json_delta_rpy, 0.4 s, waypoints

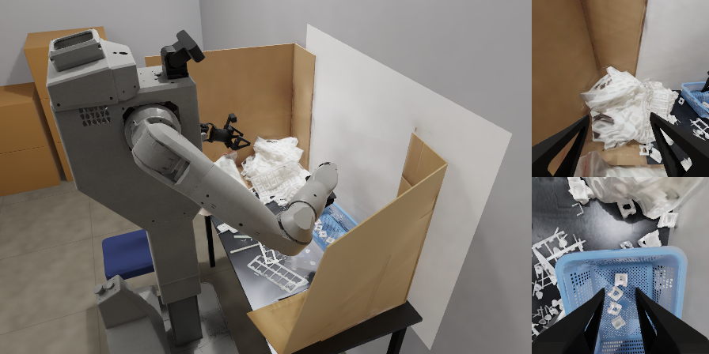R 593 -48 80, 0 25 -97, 100 2 0, 47. L 415 345 233, 93 2 -36, 2 -100 0, 89. Camera -76 -1204 1138, 30 77 -56, 93 -36 0

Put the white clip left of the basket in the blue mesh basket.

{"right": {"position": {"x": 3.6, "y": -3.0, "z": 40.2}, "rotation": {"roll": 0.0, "pitch": -0.5, "yaw": -0.7}, "grip": 1.00}, "left": {"position": {"x": 0.0, "y": 0.0, "z": -0.2}}}
